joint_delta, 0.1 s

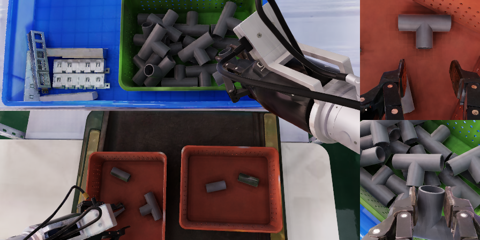R joints 110 -69 -70 56 -100 -55 79, 699 -22 432, 60 45 -67, 67 -74 10, 23. L joints -75 37 66 -75 87 59 -41, 401 205 144, 20 -42 -88, -88 -48 3, 42. Camera 455 18 896, 26 8 -96, 6 -100 -6

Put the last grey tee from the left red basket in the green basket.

R505481486499469506561477 L522520508504527463490499
